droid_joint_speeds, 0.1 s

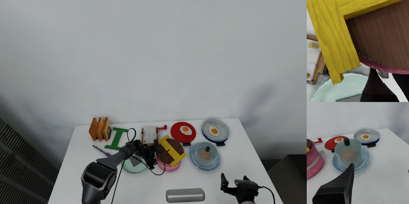R joints -3 0 1 -7 23 12, 172 -318 148, 93 -9 -36, -13 -99 -9, 100. L joints -26 107 -64 -34 38 74, 322 54 60, 9 -42 -90, -97 -24 1, 35. Camera -101 59 959, 70 -2 -71, -5 -100 -2

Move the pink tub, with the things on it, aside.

[0.00, 0.00, 0.00, 0.00, 0.00, 0.00, 0.00, 0.00, 0.00, -0.01, 0.00, 0.01, -0.01, 0.66]
